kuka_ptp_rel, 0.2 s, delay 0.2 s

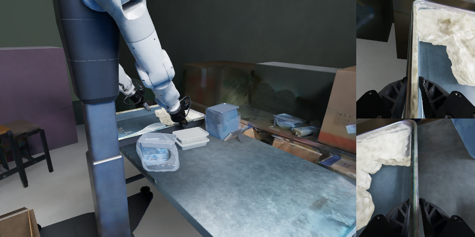R joints -59 -102 24 -35 73 5 -32, 455 133 32, 56 23 -79, 1 -96 -28, 13. L joints 54 -43 1 -24 -98 0 -30, 437 497 31, 62 -15 -77, 1 -98 19, 15. Camera -246 -808 504, 55 76 -34, 81 -58 0

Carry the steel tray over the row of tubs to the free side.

R: PTP_REL {A1 -0.36, A2 1.58, A3 0.18, A4 -4.40, A5 0.42, A6 1.19, A7 -2.78}
R: GRIP(0.0)
L: PTP_REL {A1 -0.51, A2 2.66, A3 -0.38, A4 -3.29, A5 -0.45, A6 1.09, A7 -0.87}
L: GRIP(0.0)
